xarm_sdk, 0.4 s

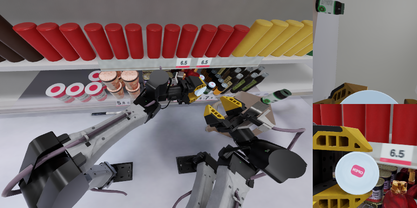R 211 -233 302, 89 42 16, 42 -91 2, 70. L 278 -192 303, 4 -100 6, 14 6 99, 44. Camera 77 11 572, 48 -8 -87, -9 -100 4
right.set_servo_cartesian([211.5, -233.0, 302.4, 7.0, -80.6, -162.0])
right.set_gripper_position(631)
left.set_servo_cartesian([278.3, -192.0, 303.2, 86.7, 8.4, 2.0])
left.set_gripper_position(402)

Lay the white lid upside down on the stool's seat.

right.set_servo_cartesian([214.9, -222.0, 300.3, 1.6, -79.0, -154.8])
right.set_gripper_position(633)
left.set_servo_cartesian([278.4, -191.8, 303.0, 86.7, 8.5, 2.0])
left.set_gripper_position(303)
